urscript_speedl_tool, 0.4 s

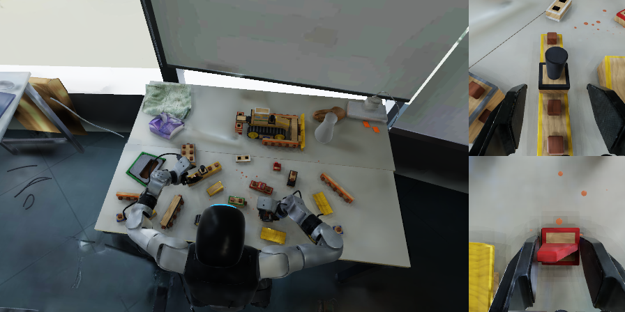R 121 1090 372, -50 86 7, 19 3 98, 31. L -151 1046 539, 73 52 44, 52 -1 -85, 51. Camera 1107, 0 86 51, 100 0 0

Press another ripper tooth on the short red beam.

speedl(in_tool([0.015, 0.006, -0.033, -0.01, -0.02, 0.02]), a=5) # right
rq_move(255) # right
speedl(in_tool([0.000, 0.000, 0.000, 0.00, 0.00, 0.00]), a=5) # left
rq_move(97) # left
